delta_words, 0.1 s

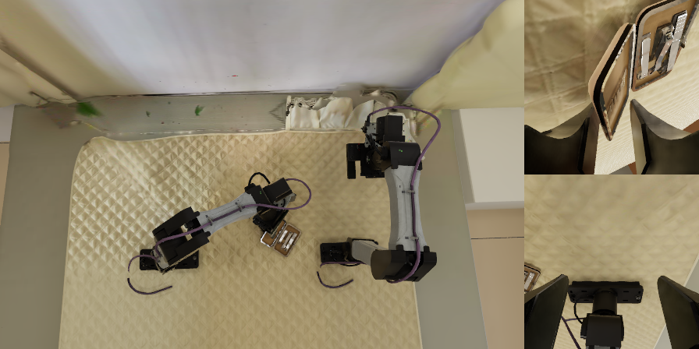R 312 924 183, -1 99 16, 100 0 3, 86. L 27 1074 9, 32 87 -36, 72 -48 -50, 29. Camera 1111, 0 98 19, 100 0 0

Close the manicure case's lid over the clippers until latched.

R open 1 L right 13 up 24 away 12 tipaway 2 ccw 3 tipright 5 close 1
